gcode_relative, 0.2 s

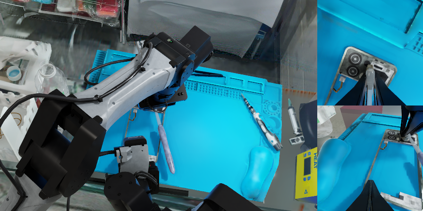R 317 36 21, 85 27 -45, 30 -95 -1, 0. L 453 -3 29, 22 12 -97, 39 -92 -3, 12. Camera 0 3 852, 47 -2 -88, 12 -99 9

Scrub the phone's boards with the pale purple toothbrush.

T1 G91 G1 X-0.5 Y-0.1 Z0.0
T2 G91 G1 X-1.0 Y-10.9 Z-1.6 A0.2 B-0.3 C0.5 S0.0
